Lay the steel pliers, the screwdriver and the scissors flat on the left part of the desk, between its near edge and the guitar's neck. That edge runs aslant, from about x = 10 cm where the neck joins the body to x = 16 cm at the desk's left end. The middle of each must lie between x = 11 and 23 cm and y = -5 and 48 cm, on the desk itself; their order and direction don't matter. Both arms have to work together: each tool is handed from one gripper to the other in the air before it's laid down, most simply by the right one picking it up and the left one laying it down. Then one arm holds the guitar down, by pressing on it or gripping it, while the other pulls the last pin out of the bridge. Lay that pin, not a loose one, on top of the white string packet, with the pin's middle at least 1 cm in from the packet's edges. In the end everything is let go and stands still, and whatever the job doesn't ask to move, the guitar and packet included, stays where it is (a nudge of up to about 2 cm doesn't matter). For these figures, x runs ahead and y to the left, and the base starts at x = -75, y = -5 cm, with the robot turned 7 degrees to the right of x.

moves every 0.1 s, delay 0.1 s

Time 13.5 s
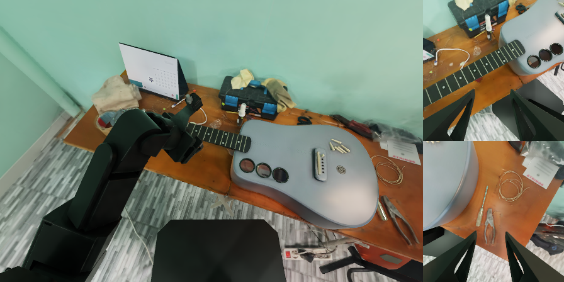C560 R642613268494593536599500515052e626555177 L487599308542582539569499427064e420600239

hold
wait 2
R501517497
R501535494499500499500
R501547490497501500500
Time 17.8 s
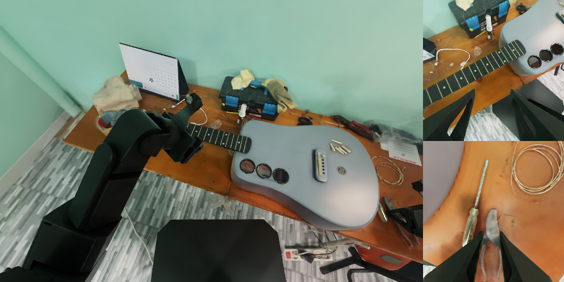C560 R643642268495594533599500515033e624567183 L492599310543582538568499426064e423600242

R500437502 L515500498495499486500e492496501
R504422502502498498490 L520500499494500482500e490495502
R494418512504496501490 L518507495492502485500
R482422519506496505490 L518504500492499482500
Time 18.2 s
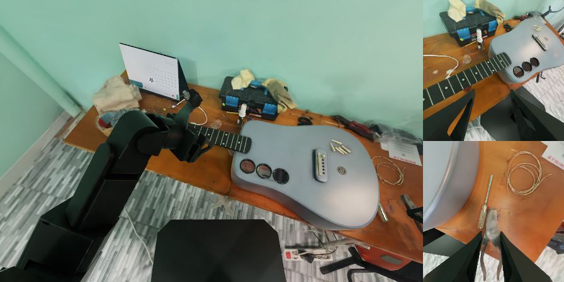C560 R641622267491594532599505512033e626561179 L499597309561572533564480426064e421600242

R460442525507494513490 L520503499492499480500e504503493
R446460529508493520490 L523505496491500480500e506504491
R438474533508493524490e515495520 L521508495491501482500
R433480537508493525490e514502526 L522508495490500481500
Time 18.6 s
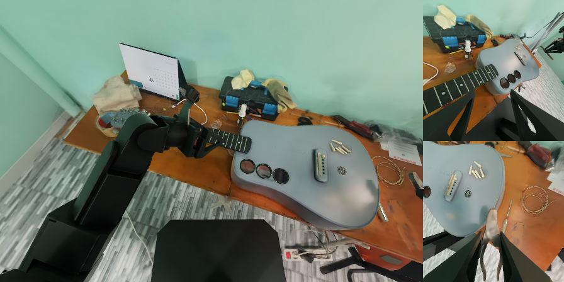C560 R625603277467586540594529517033e629558181 L506594309579555528555457428064e423601240

R433483533506492524490 L524506496490499480500
R432482535509494526490 L524504497491499480500
R432482534509494526490 L522505498491499480505
R431484532508494528490 L522506497490500480505
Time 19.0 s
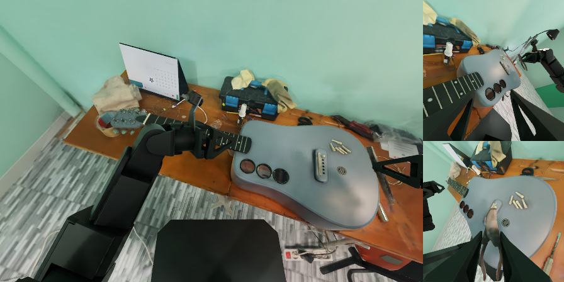C560 R599597291436564544577558527033e631564192 L515593308592532523539437433064e429604236

R431483532508494528490 L522507497490500480500
R434484532507495528490 L523506498490499480500
R436485532507496528490 L522507498490499481500
R437485533507496528490 L522506497491500482500
